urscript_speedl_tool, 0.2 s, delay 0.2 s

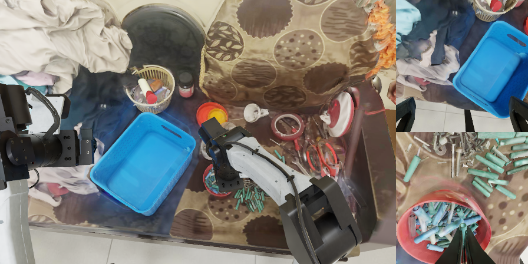R 68 803 244, 2 100 -4, 16 -4 -99, 5. L -278 542 245, -1 88 48, 100 0 3, 98. Camera 858, -1 89 45, 100 2 0

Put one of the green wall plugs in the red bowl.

speedl(in_tool([-0.002, -0.003, 0.018, 0.01, 0.00, 0.00]), a=5) # right
rq_move(255) # right
speedl(in_tool([0.000, 0.000, 0.000, 0.00, 0.00, 0.00]), a=5) # left
rq_move(0) # left
